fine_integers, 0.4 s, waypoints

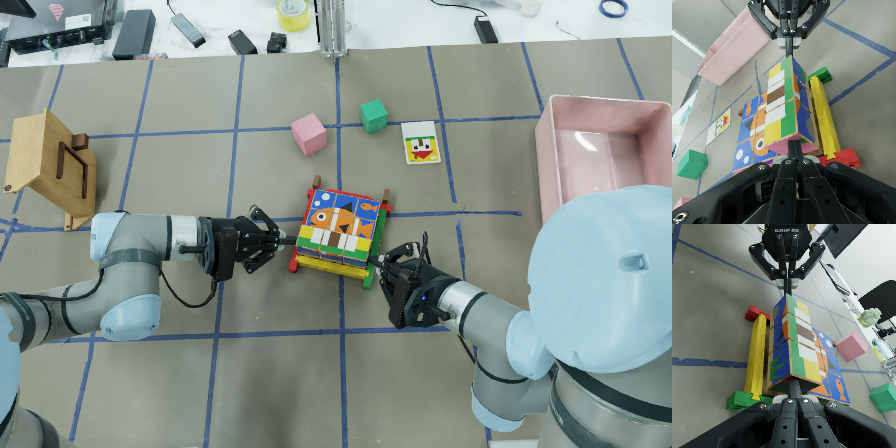R 427 -68 78, 59 62 -51, 76 -23 61, 0. L 473 90 77, 14 -86 -49, -76 22 -61, 1. Camera 177 -20 801, 41 3 -91, -2 -100 -4
42668,-6762,7779,-19001,-19471,-15472,0,47277,8966,7686,11408,-21937,13751,55

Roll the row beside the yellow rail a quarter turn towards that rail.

42901,-6707,7323,-18837,-19272,-15645,0,47514,8726,7277,11343,-22106,13570,44
